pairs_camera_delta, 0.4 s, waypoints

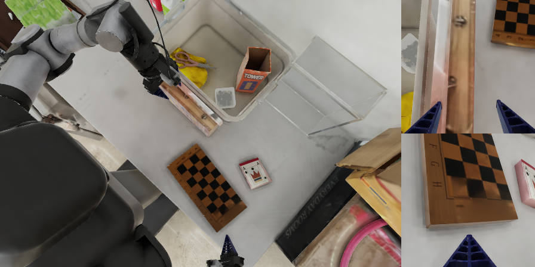R 106 416 909, -5 -75 66, 76 -46 -47, 0. L -95 -149 791, 43 47 77, -66 75 -9, 62. Camera 1019, 0 -13 -99

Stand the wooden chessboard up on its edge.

R: position x=+0 y=+0 z=+0 rotation rx=+0.0 ry=+0.0 rz=-0.1 | L: position x=-15 y=+52 z=-22 rotation rx=-4.7 ry=+0.8 rz=-4.9 grip=-17
